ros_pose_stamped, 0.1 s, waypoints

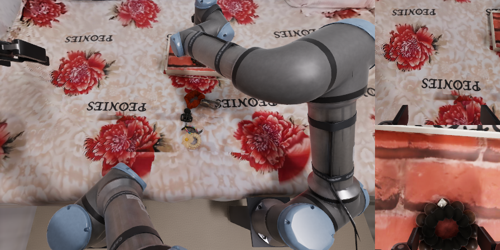R 757 -66 40, 15 0 -99, 2 -100 0, 73. L 370 374 419, 47 2 -88, 2 -100 -1, 88. Camera 60 1 763, 39 0 -92, -1 -100 0
right_pose: {position: {x: 0.7567, y: -0.0662, z: 0.0400}, orientation: {x: 0.997, y: 0.012, z: 0.075, w: 0.001}}
right_gripper: {position: 0.0734}
left_pose: {position: {x: 0.3703, y: 0.3736, z: 0.4189}, orientation: {x: -0.971, y: -0.009, z: -0.241, w: 0.007}}
left_gripper: {position: 0.0876}

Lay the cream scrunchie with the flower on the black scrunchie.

right_pose: {position: {x: 0.7480, y: -0.0657, z: 0.0759}, orientation: {x: 0.997, y: 0.012, z: 0.076, w: 0.002}}
right_gripper: {position: 0.0757}
